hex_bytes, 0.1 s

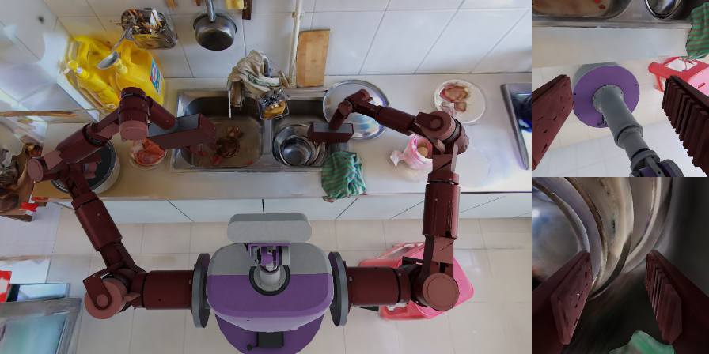R 228 1235 557, -11 99 -2, 99 11 1, 33. L -192 865 381, 34 94 1, 94 -34 0, 56. Camera 1221, -1 95 32, 100 1 0

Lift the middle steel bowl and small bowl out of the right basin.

8397A489A7F8809801A95800800800800800800641
